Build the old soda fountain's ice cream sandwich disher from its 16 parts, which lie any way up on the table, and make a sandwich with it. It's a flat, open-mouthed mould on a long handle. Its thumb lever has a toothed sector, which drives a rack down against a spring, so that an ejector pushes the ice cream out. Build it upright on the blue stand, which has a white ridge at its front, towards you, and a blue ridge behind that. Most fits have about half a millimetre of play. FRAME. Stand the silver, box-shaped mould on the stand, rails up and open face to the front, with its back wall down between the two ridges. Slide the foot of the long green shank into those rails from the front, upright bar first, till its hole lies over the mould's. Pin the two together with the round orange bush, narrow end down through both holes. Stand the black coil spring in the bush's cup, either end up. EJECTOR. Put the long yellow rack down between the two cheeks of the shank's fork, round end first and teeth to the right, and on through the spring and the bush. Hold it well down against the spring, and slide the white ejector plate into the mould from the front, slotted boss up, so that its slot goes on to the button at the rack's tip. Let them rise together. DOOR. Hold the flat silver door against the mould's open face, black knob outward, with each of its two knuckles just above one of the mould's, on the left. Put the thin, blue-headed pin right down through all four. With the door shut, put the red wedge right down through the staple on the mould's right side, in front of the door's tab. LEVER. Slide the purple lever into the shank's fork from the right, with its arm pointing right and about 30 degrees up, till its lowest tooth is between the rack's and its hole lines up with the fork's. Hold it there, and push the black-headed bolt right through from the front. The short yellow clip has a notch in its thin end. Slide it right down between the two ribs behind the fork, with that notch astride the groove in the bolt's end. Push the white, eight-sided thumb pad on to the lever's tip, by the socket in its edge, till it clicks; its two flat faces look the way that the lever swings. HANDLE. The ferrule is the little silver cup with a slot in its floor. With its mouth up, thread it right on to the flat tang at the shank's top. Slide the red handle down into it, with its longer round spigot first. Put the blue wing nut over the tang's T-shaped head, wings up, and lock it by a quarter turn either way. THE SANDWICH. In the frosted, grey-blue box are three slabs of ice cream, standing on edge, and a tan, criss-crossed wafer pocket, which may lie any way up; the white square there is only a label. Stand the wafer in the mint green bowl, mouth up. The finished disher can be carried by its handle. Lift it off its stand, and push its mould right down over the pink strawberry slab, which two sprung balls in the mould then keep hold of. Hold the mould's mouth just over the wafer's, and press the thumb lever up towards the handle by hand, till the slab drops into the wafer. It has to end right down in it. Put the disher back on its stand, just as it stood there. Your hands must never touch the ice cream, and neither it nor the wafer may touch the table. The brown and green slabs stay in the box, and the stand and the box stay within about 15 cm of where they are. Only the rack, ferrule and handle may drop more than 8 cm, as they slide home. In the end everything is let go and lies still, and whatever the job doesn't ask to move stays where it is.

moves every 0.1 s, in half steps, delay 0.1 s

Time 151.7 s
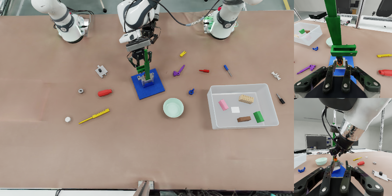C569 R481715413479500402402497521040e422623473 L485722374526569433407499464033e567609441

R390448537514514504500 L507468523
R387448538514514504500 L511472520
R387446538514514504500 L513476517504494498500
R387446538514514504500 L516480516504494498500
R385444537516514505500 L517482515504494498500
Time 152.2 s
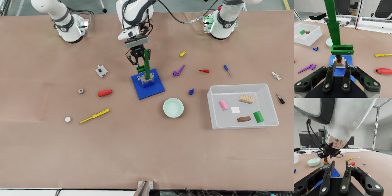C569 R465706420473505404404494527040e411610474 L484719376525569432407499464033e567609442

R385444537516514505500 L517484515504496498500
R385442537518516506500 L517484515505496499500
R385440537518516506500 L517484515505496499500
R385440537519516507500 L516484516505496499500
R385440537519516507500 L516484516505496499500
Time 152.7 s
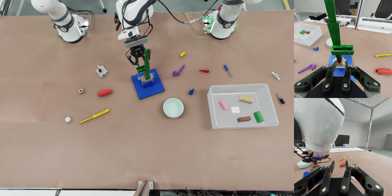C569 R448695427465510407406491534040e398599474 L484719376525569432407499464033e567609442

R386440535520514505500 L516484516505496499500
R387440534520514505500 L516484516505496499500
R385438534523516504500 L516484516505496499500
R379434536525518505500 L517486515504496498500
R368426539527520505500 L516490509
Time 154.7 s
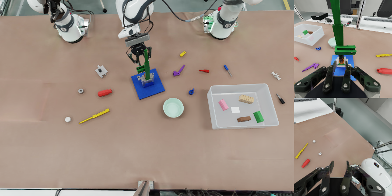C569 R381656402449586492437469572046e318594469 L486717378527569433407500463033e568607443

R578596344515520471500
R579602354515520471500
R578606363513520470500
R576606366510518471500
R572604370506516474500
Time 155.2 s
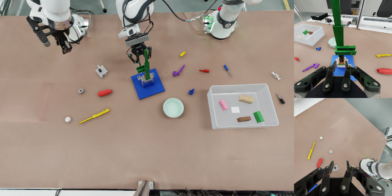C569 R392676375465594503442476578046e338588460 L486717378527569433407501463033e568607443

R567604375504516474500
R561596385502514478500
R555590391499512481500
R547580400497510485500
R543574407495510485500
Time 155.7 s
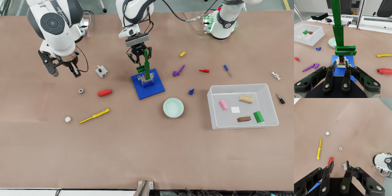C569 R400695356479597507446482582046e360588451 L486717378527569433407501463033e568607443

R538568411495510485500
R534566415495508485500
R531564416495508485500
R531566416495508485500
R534568415494508487500e568546443
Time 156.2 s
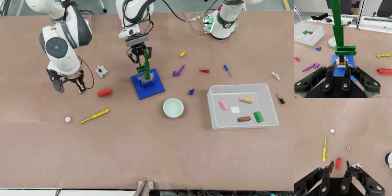C569 R405709345486599507450487586046e377594443 L486717378527569433407501463033e568607443

R534570415492508486500e562550439
R535572416492506486500
R533572417493506484500
R530564422492506486500
R529560427493506489500
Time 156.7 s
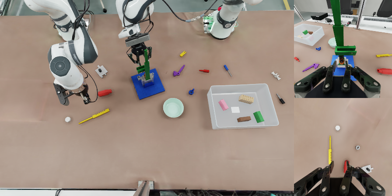C569 R409724334492600505454492588046e387601434 L486717378527569433407501463033e568607443

R527548435493506489500
R527540439493504489500
R525534443493504489500
R523532446493504489500
R522532448493504489500
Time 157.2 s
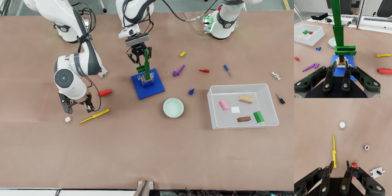C569 R411733327495600504456495590046e392608428 L486717378527569433407501463033e568607443

R519530448492502490500
R518524453492502490500
R518518457493502491500
R516508465493502491500
R514500469493500491500
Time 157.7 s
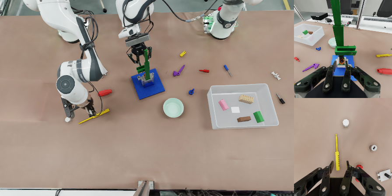C569 R412738324497600503458496591046e394612424 L486717378527569433407501463033e568607443

R513496473494500494500
R512494475494500494500
R512494475494500494500
R511494477494500494500
R511496477494500494500
R510496478494500494500
R510496478494500494500
R510496478494500494500
R510496478494500494500
R510496478494500494500
R509496480496500495500
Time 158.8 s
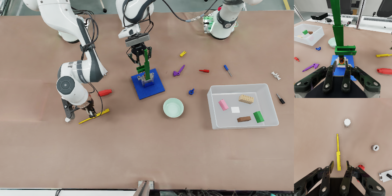C569 R413738322498600501457498591046e394613423 L486717378527570433407500463033e568607443

R505498484
R502498489
R500498493
R499498495
R498498496
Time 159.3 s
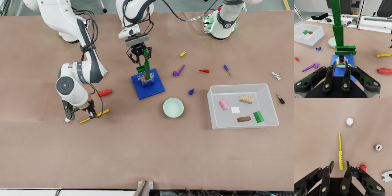C569 R414738320500600500457500590046e394613423 L486717378527570433407500463033e568607443

R498498496
R498498496
R498500496
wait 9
R497506501
R496514500
R489532496
R483548490
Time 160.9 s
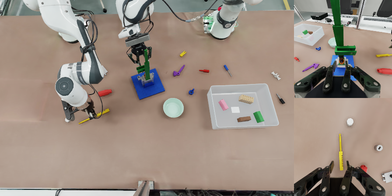C569 R413739320500600500457500591046e395615422 L486717378527570433407500463033e568607443

R480560486500498500500
R480564483
R488560486
R494552487
R501538491
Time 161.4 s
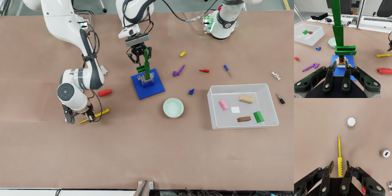C569 R409750318499600501457499590046e396620418 L486717378527570433407500463033e568607443

R506528494
R506518497
R508510498
R507506500
R507502500
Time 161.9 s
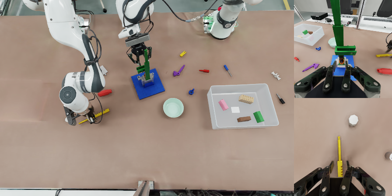C569 R409754318498600501457499590046e397623416 L486717378527570433407500463033e568607443

R507502500
R505502499
R505502499
R504500500
hold
R504500500
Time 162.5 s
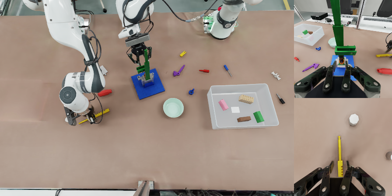C569 R409754318499600500457499590046e397623416 L486717378527570433407500463033e568607443

R504500500
R504500500
hold
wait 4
R501496503
R501498503
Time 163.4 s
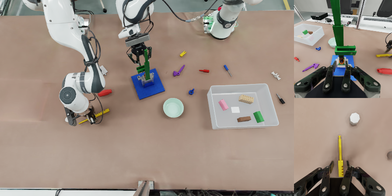C569 R410755317500600500457500590046e396623416 L486717378527570433407500463033e568607443

R501500503
R501502503
R501504503
R501504503
R499504502
R499504502500500500460
R499504502500500500460
R499504502500500500460
R499504502500500500471
